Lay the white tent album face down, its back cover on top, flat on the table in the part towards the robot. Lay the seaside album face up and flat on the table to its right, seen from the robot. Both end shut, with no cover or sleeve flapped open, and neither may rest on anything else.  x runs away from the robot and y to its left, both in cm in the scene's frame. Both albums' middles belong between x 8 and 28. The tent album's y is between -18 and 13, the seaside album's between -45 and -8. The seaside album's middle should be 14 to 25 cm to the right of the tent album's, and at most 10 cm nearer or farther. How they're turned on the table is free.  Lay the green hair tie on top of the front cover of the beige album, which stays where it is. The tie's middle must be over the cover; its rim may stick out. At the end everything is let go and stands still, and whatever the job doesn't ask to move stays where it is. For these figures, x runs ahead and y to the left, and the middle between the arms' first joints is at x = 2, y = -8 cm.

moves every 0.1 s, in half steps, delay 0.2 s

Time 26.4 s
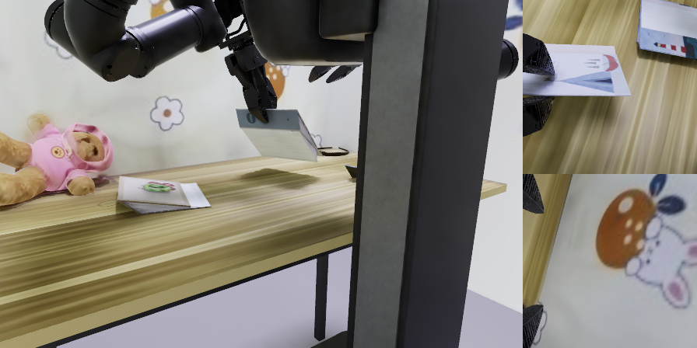C514 R538505536436556552564503576093e594495432 L503522470531595498442518421021e436484402

L487484455468492527490
L493488454469490526490
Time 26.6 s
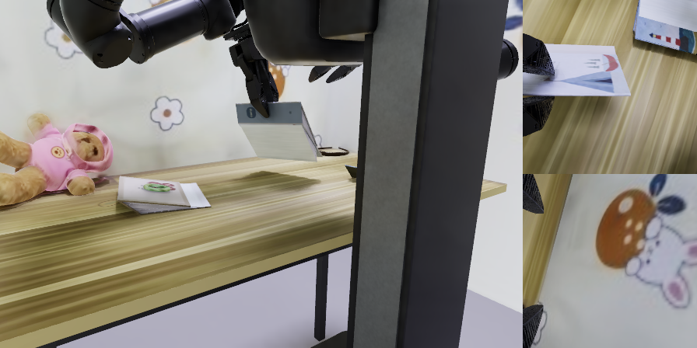C514 R538505536436556552564503576093e594495432 L503519465525596487444503417021e432476410

L502492454469488526490
L509494454467486524490e513422580
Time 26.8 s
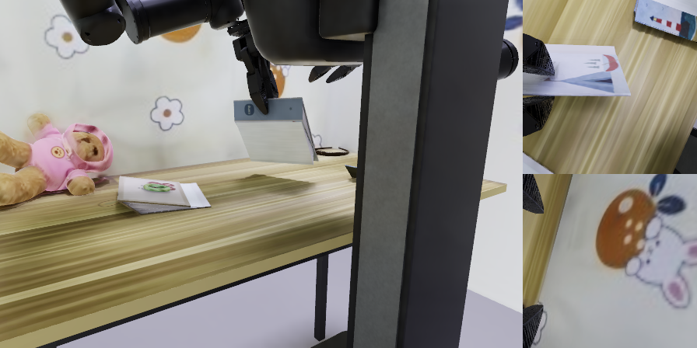C514 R538505536436556552564503576093e594495432 L503518460518595476448489415021e429468419

L514498457468482523490
L518502462470478519490
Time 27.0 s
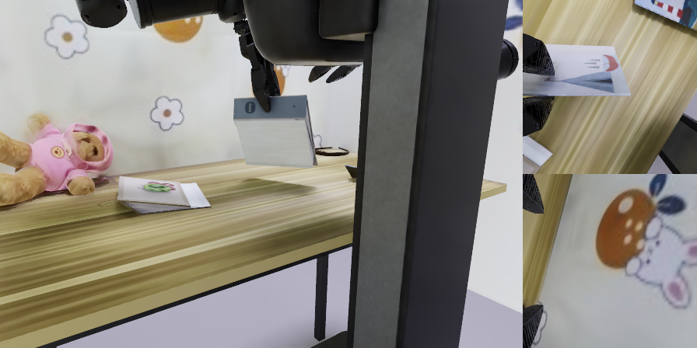C514 R538505536436556552564503576093e594495432 L504517456514593467453477415021e430462425

L528506461469474517490
L529506466470470515490e540488535
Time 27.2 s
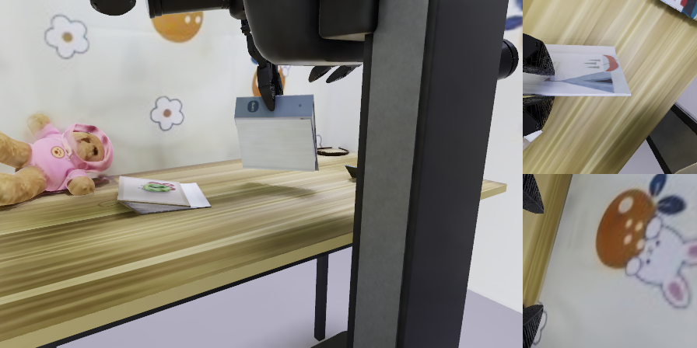C514 R538505536436556552564503576093e594495432 L507517450510589455464461415021e434457432

L532506470472468511490
L532508477474468508490
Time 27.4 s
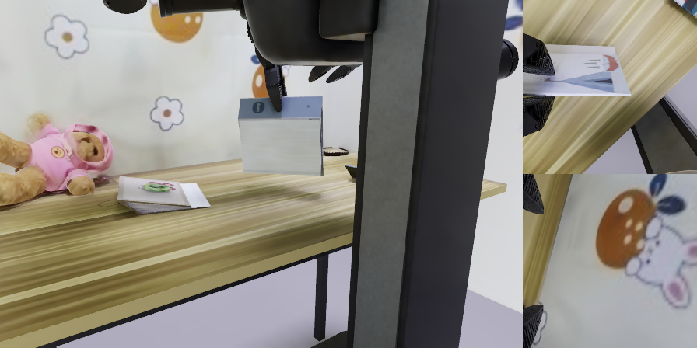C514 R538505536436556552564503576093e594495432 L510517446511583446475450417021e438456436

L535508477475468504490
L536508479477468503490e520512505
